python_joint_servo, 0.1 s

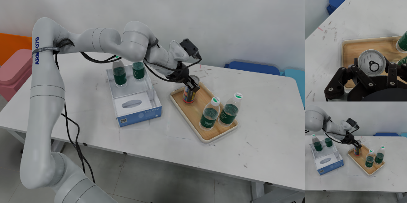R joints 32 52 189 -112 -93 -76 49, 578 -33 150, 57 -31 -76, -48 -88 0, 54. Camera 17 -214 767, 50 35 -80, 56 -83 -1
arm.servo_j([0.556, 0.899, 3.292, -1.952, -1.625, -1.329, 0.854])
arm.gripper.move(0.054)

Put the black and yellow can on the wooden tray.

arm.servo_j([0.556, 0.898, 3.292, -1.954, -1.628, -1.326, 0.856])
arm.gripper.move(0.013)
